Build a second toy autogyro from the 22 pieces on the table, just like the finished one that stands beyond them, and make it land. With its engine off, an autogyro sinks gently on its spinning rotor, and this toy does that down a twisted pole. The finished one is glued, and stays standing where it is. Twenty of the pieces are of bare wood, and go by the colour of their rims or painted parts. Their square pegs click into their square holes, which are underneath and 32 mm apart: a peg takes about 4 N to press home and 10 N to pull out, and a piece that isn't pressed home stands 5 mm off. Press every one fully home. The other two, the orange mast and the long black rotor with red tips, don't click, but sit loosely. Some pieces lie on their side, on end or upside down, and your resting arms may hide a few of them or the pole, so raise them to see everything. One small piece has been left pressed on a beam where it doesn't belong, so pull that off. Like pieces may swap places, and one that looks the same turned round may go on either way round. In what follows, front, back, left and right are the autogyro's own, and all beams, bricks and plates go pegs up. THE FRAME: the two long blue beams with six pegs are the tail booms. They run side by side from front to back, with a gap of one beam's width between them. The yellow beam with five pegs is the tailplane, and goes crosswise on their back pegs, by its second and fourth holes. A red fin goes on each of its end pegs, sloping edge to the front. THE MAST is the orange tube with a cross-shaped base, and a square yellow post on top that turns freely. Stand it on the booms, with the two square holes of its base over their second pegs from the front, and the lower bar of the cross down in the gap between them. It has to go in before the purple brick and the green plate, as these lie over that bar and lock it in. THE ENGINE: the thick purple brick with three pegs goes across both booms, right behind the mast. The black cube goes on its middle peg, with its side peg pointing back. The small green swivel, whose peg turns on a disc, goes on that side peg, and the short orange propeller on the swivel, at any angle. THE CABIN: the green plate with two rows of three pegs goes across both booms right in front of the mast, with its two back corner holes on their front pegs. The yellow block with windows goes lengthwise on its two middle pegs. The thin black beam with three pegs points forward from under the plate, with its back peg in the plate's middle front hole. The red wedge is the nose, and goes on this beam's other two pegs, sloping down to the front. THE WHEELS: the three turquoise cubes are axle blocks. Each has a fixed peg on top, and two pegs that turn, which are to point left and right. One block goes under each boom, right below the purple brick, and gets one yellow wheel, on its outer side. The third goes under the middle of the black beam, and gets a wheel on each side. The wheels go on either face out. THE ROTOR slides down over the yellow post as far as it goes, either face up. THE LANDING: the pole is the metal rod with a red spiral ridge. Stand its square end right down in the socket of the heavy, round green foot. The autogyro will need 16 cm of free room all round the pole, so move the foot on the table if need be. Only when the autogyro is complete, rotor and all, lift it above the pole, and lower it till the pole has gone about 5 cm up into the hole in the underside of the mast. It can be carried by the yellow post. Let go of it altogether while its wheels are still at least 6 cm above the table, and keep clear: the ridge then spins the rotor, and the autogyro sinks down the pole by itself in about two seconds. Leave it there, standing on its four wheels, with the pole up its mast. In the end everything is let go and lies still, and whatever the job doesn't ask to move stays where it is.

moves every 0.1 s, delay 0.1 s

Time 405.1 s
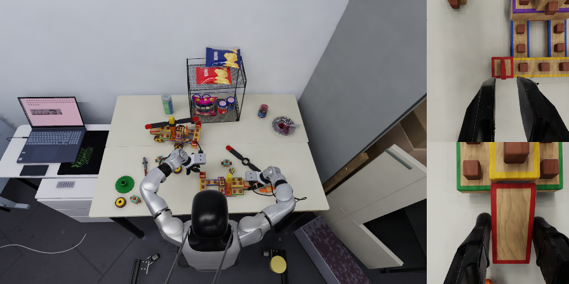C558 R550781358449586497495500600031e574718319 L488761371549587503505500400019e442711330

R502500500
R502500501
R502500502
R501501501
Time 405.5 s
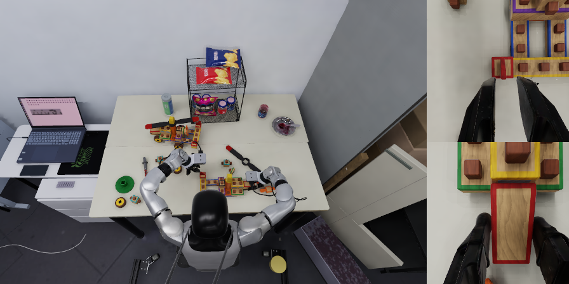C558 R550781358448586497494500600031e574718319 L488761371549587503505500400019e442711330

R500502501
hold
hold
hold
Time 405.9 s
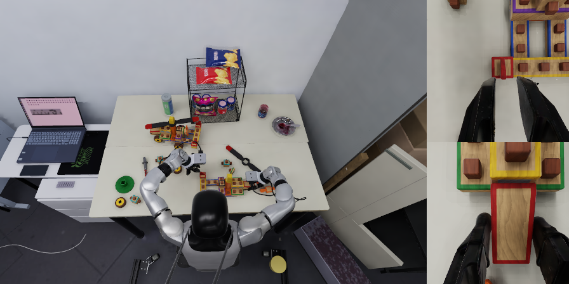C558 R550781358449586497494500600031e574718319 L488761371549587503505500400019e442711330

hold
R501504499
R501507498499500500490
R501508497498500499490
R501509497
R502511496497501499490
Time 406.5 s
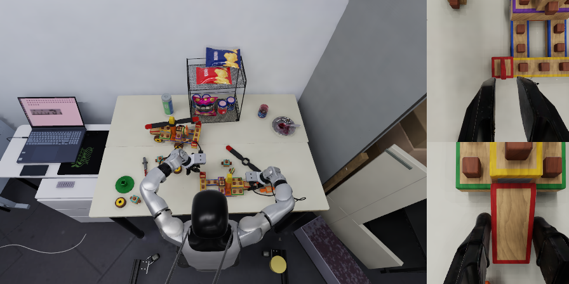C558 R550782358448585497493500600031e574719320 L488761371549587503505500400019e442711330

R502512495497501499490
R502511495497501498490
R502510495497501498490
R501510495497501498490
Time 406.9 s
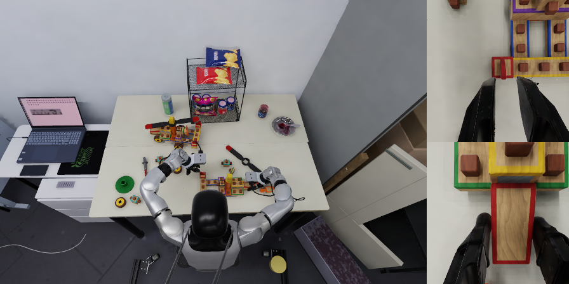C558 R550783358448585496493500600031e574720320 L488761371549587503505500400019e442711330

R501510495497501498490
R501510495498501498490
R501510495
R501510494497501498490
R502510495497501498490
R501510495497500498490
R501510495497501498490
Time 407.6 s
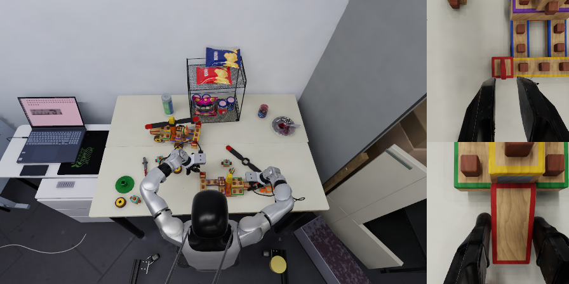C558 R550783358448585496493500600031e574720320 L488761371549587503505500400019e442711330

R502509495
R501510495
R501510494
R501509495
R500505497499501499490 L499491497503506495500
R500500499500500499490 L498482493506511490500
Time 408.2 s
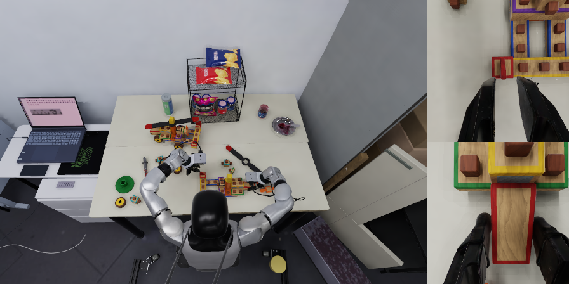C558 R550783358448585496493500600031e574720320 L487760371549587503505501400019e442711329

R499499500 L499478491509516488500
R499498501500500500490 L500480489510518489500
R500498501500500500515 L501482489512518490500
R500498501501500500515 L500483489513517491500
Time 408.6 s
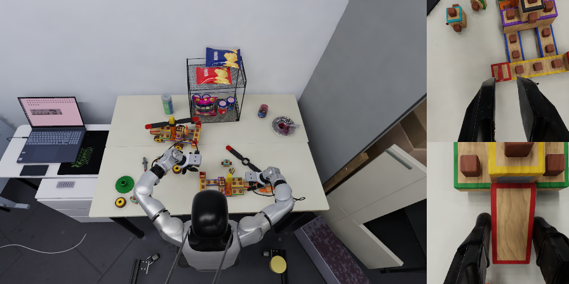C558 R550783358448586497494500600031e574719320 L486753368560580502489511401019e437710325

R503488501501500500512 L500484489515517492500
R507478501 L500484490516517493500
R505471511500502499500 L499487491515515495500
R501469522500504499500 L500489492513513496500
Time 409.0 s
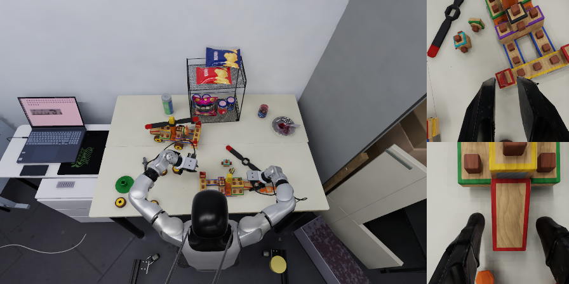C558 R552779359449586497495500600044e574717319 L485747365568574504473530409019e432711321

R499470527499505498500 L500491492511511496500
R496475531499508497500 L499492493511510497500
R493479534499511496500 L499492493511510497500
R491481537499513495500 L499492493511510497500
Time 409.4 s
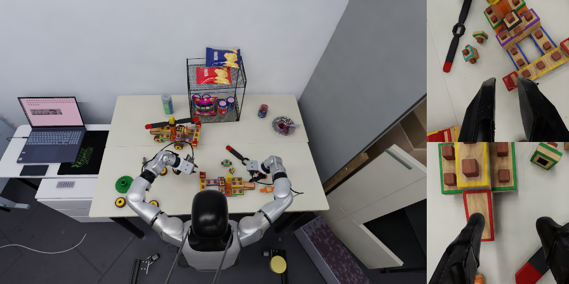C558 R551769368452588500501501600044e570714324 L485744363571570505462544418019e430711319

R486488536498517493500 L499491493513511497500
R482493535498520492500 L498490492515511497500
R488497524499516493500 L498493494512508498500
R487504516499517492500 L498493493512509498500
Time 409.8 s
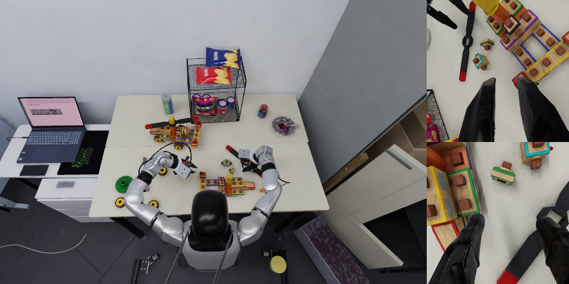C558 R544766380460591505518503598044e560714332 L484740361573568507454557432019e429711317

R480510512499519491500 L499492492514510498500
R473516501498517491500 L498492492515510498500
R478517492498515493500 L498494493513509499500
R483515487499511494500 L499496494510508499500
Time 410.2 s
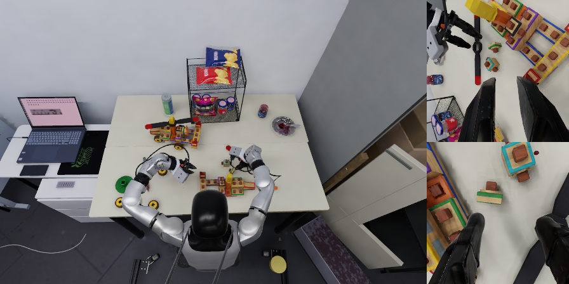C558 R536771382470595510537502593044e554713334 L483737359575565510449568448019e428710315

R484510489500508496500 L499497495507506499500
R490505494500505497500 L498499497504503499500
R495501498 L497496496508504499500
R498499501 L496494494513507499500
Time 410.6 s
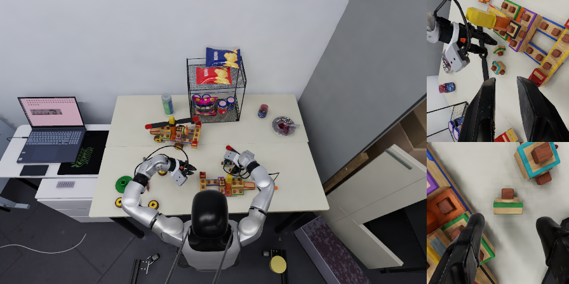C558 R532775379477596512546500589044e554713334 L483736357576564511445573459019e427711314

R497498501 L497496494510506499500e497505496
R497498501 L498497494510507499500e498506497
R498498501 L499495494511507500500
R499498501 L499494494512508500500
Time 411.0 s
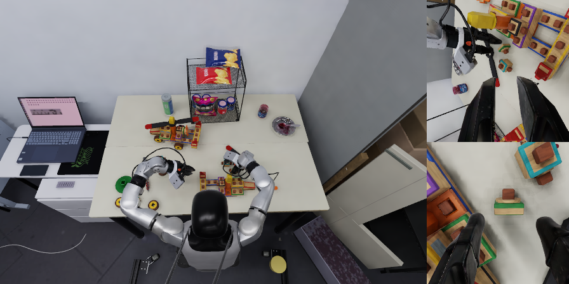C558 R532776378477597512547500588044e554713335 L482734355577562514443578474019e426711313

R499498501 L497497493512508500500
R499498501 L497497492512508500500
R500498501 L496498493511507501500
L498499496507504501500
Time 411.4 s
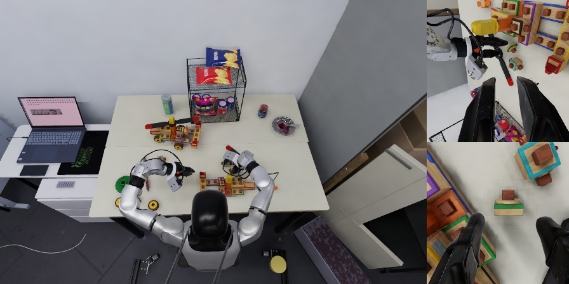C558 R532775379477597512547500589044e554713335 L481732353578560516440580493019e425711311

L500501498502502500500
L499502499
L500502499
L500502499
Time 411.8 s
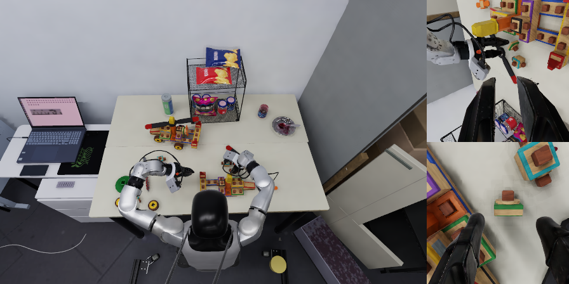C558 R532775379477596512546500589044e554713335 L481732352578560516439579499019e425711311

L500502499
hold
hold
hold
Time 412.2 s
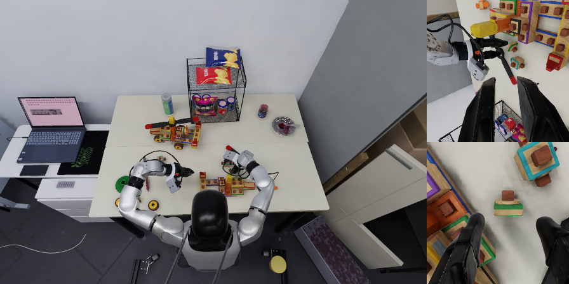C558 R532775379477596512546500589044e554713335 L481732352578560516439579498019e425711311

hold
R499506501 L510499509501501500526
R498512501 L520499520502502501526
R498520502 L525499529501500501516
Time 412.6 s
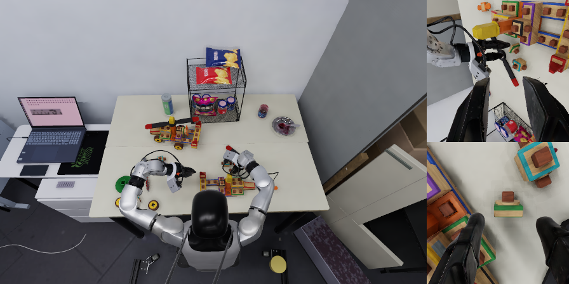C558 R531776379476596512546500589044e553714335 L484732353579559514440580500036e426712313

R498524502 L522502533499496501500
R499522502 L511502523499495501500
R501518502 L502501513500496502500
R501514501 L497500505501498502500
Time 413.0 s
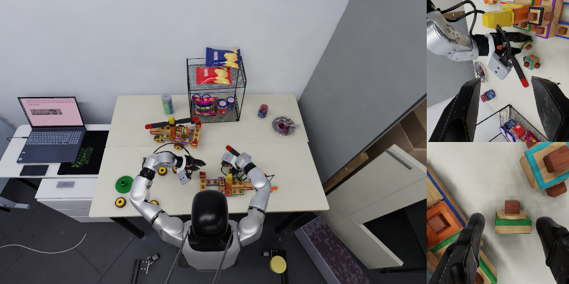C558 R530783379476596512546501589044e551718335 L492732361580559514441581498045e433714322

R501511501 L498500503
R502507500 L499500502
R502506500 L499499502
R502505499 L499499502
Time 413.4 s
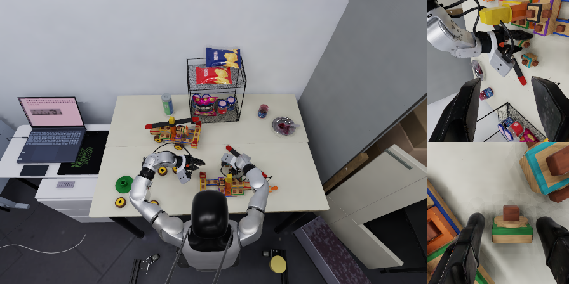C558 R529785380476596513546500589044e550720336 L491732362579559515440580498045e433714322

R503504498
R503504498499500499460
R502504497499500499460
R502503499499501499470
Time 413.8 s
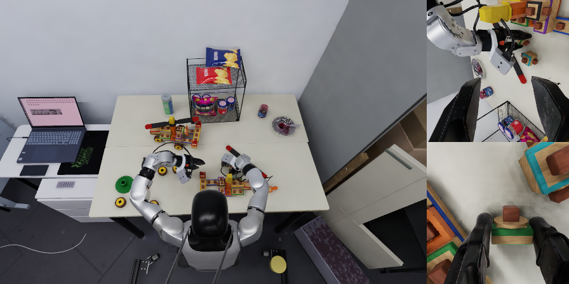C558 R530785380476596513546500589031e550720336 L491732362579560515440580498045e433714322

R501503498499500500470
R502502498499500500470
R501492498
R501482498
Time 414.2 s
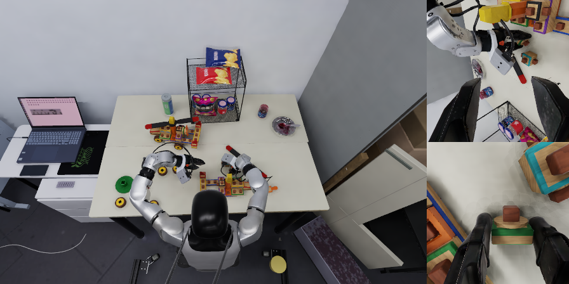C558 R530785380476596512546500589031e550720336 L491732362579560515440580498045e433713322

R494471504501498502490
R484463511502495506490
R481461514502494507490
R481460514503493509490
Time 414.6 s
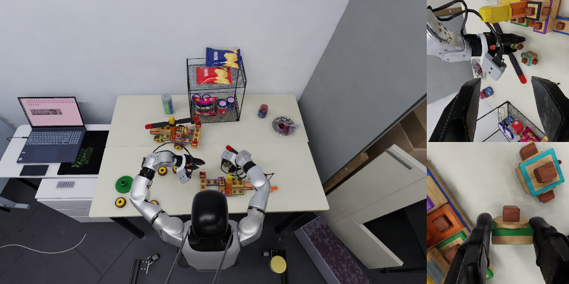C558 R528777381473596512544501590031e550715336 L491732362579560515440580498045e433713322

R480460512504491509490
R478461510504490510490
R476460507504489512490
R473460504504488514490
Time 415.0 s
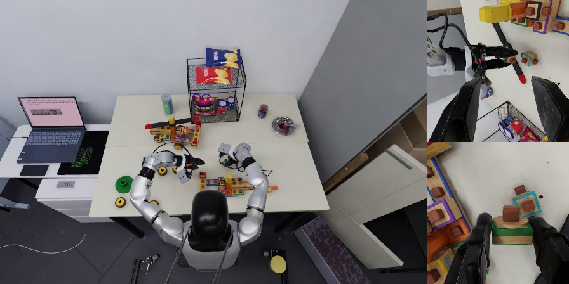C558 R521765385463592511534503594031e547711337 L491732362579560515440580498045e433713322

R477466502504490512490
R476467498505489513490
R472465493505487515490
R477472494504489512490
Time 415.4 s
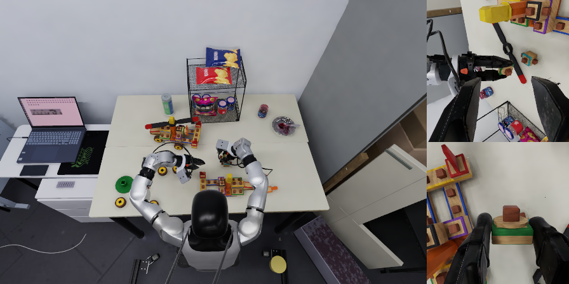C558 R514755384450586509522503598031e547708336 L491732362579560515440580498045e433713322

R475473489504488513490
R474471485505487515490
R470470476506484518490
R471473473505485517490
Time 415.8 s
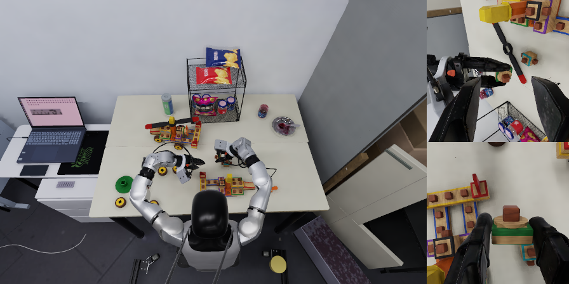C558 R508748380438578504508501600031e551707335 L491732362579560515440580498045e433713322

R476479476504488514490
R480484478503490511490
R485486481503492509490
R487487482502494508490
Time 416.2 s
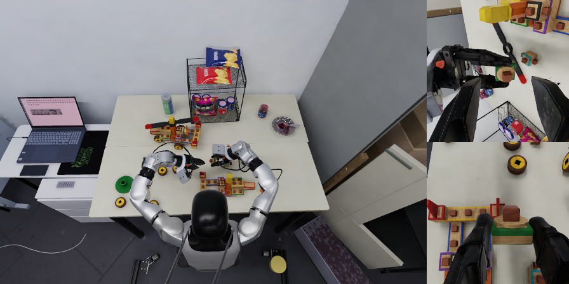C558 R502744372428570498495498600031e556706333 L491732362579560515440580498045e433713322

R489488484502495507490
R490489487502496507490
R491489489502496506490
R492489491502496506490
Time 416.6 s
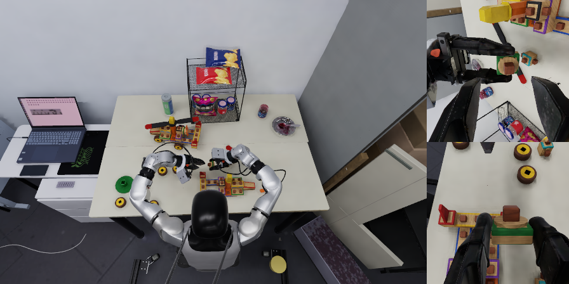C558 R500743367425566495491496599031e560706331 L491732362579560515440580498045e433713322

R492489491502496506490
R493489492502497506490
R493489493501498505490
R494490496501498505490
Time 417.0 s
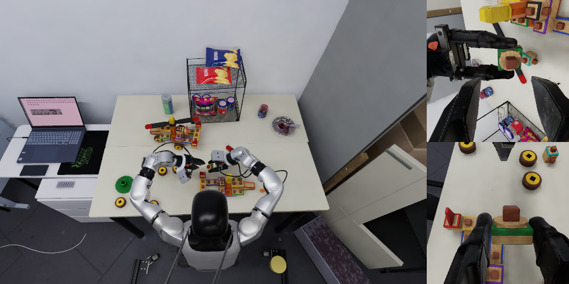C558 R499742365424564493488495599031e561706330 L491732362579560515440580498045e433713322

R495490498501499504490
R496490500501499504490
R496490500501499503490
R496490500501499503490
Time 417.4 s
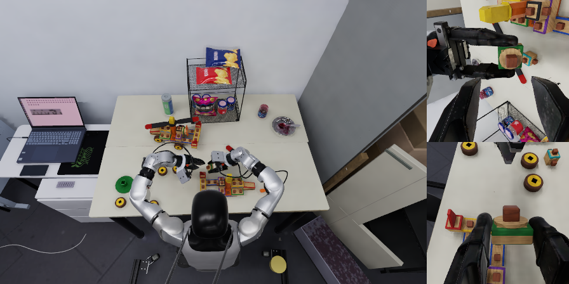C558 R499742364423563493487495599031e561706330 L491732362579560515440580498045e433713322

R496491500501499503490
R496492500501499503490
R497494500
R498497500
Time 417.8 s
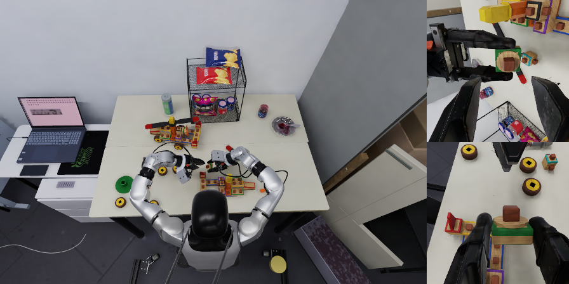C558 R498741364422562493487494599031e561706330 L491732362579560515440580498045e433713322

hold
hold
hold
L510510503
L520520506500499498500
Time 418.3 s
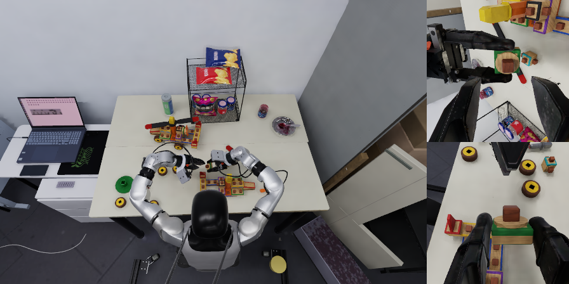C558 R498740364421561493487494599031e561706330 L491732362579560515440580498045e433714322

L521521507
L517515505
L512508503
L509507502
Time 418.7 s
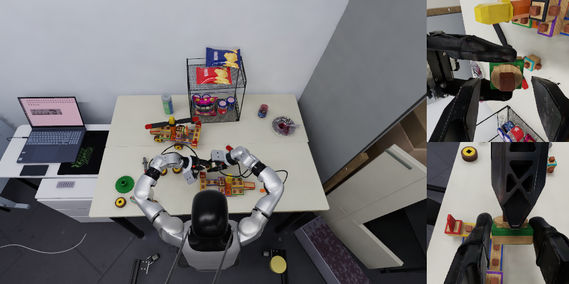C558 R498740364421561493486494599031e561706330 L498738364580558516441581497045e435717325

L505504501
L502502500
L501501499500500500460
L501501499500501500460
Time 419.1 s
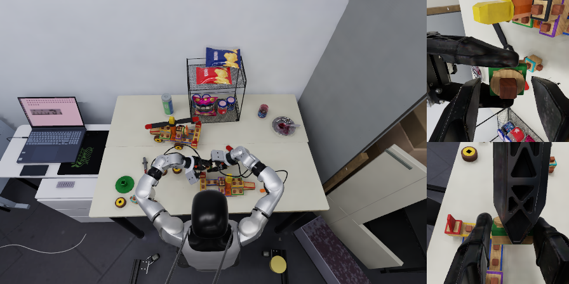C558 R498740364421561493486494599031e561706330 L500740365579559516441581498038e436718325

L500500499500500500468
L501500499500500500470
L501500499500500499470
L500500499500501500470
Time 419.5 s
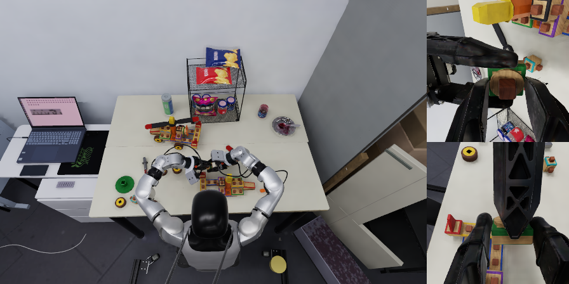C558 R498740364421561493486494599031e561706330 L500740365579559516441581497030e436718325

R500500499500500500515
R500500499500500500515
R500500499500500500513
hold
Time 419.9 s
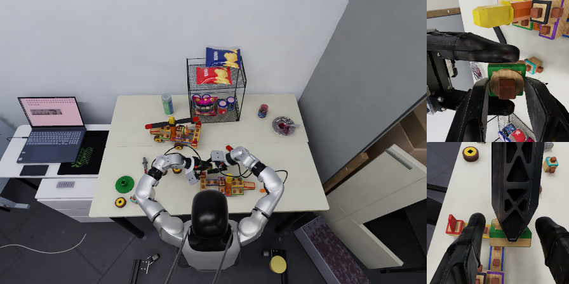C558 R498740364421561492486494599044e561706330 L500740364580559515441581498030e436718325

hold
hold
hold
R505497501
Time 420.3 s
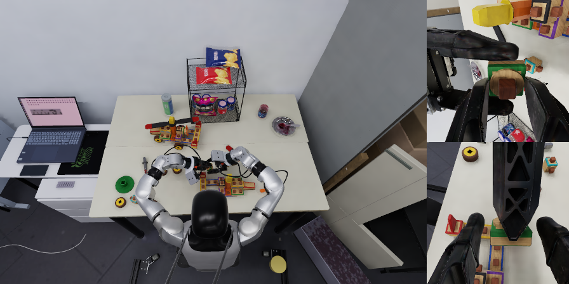C558 R498740364421561493486494599045e562706330 L500740364579559515441581498030e436718325

R509493501
R517487501
R522482502
R521481505501502501500 L495495498
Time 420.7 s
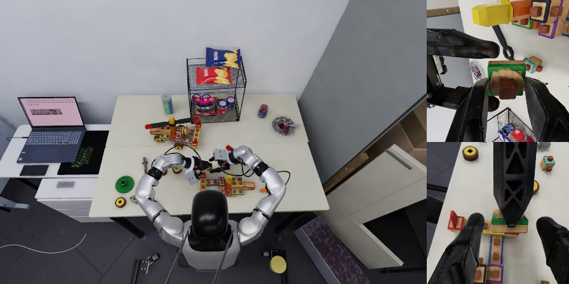C558 R502737364421561493487494599045e563705329 L500740364579559516441580498030e436718325

R517482508502503501500 L490491496500501501490
R516484518505508504500 L490490489502506506490
R516484528508513506500 L494492484503510511490
R517486534510517508500 L498499481503512515490
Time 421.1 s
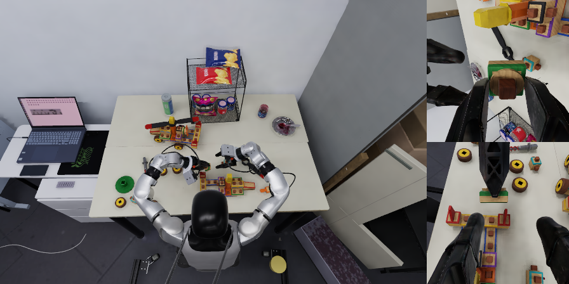C558 R508731368419559501493490599045e566703326 L497737362577562513437578502030e436716325

R519488535510519508500 L500505481503512516490
R521492534509519509500 L504511480503513516490
R522494533508519509500 L506514479503514516490
R524499531507520510500 L507517480504513517490
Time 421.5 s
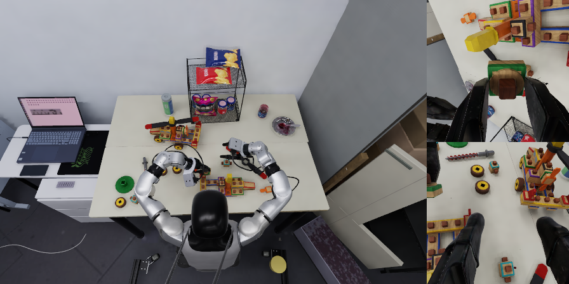C558 R515727380417550526517479596045e568705324 L498737356566575506425564516030e438711327

R526502529506520510500 L508520481504513517490
R529510523505520510500 L508523483504513517490
R531516518504519511500 L507525484504512517490
R521512510502513508500 L504518490504507512490
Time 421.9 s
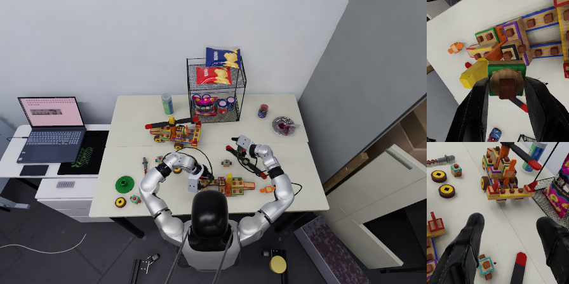C558 R525730390422539549543476587045e571709322 L502743349551586499419548532030e442710330

R516514501500509506500 L503518492503506510490
R519520495499509505500 L504519493503507510490
R524530491497510505500 L506521491504508512490
R519530486496507504500 L505523492505508512490
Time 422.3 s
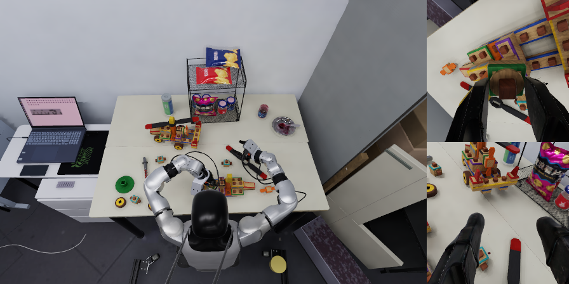C558 R533737390427534560557481580045e575712318 L504749345539592497417537542030e447711332

R516530482495505502500 L505524491504508512490
R516531479494504501500 L505525491504508512490
R510521485496502501500 L502518495503505508490
R508520482495501500500 L503520496504505508490
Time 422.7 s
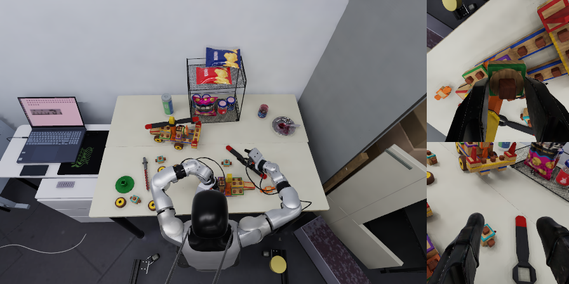C558 R539748384431535563562487577045e579714313 L507757341527596497418525552030e453712335

R510524477493501499500 L504525495504506509490
R513531471491501499500 L506531492504508511490
R507522480493500499500 L501522496503504508490
R506521478493499499500 L501525496503504508490
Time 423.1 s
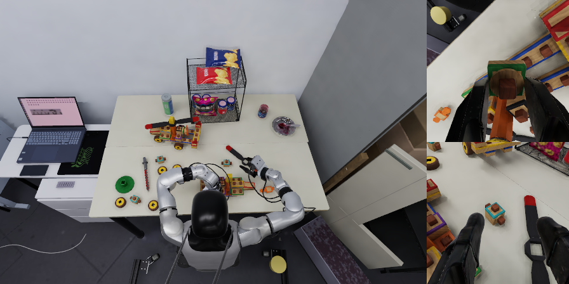C558 R543755377432541561563492577045e581714308 L509764338517598498422515560030e459715336

R508524473491499498500 L502531495503505509490
R510527468489498498500 L504535493503507510490
R506522475491498498500 L501527498503504507490
R503514485495498499500 L499524500503502505490
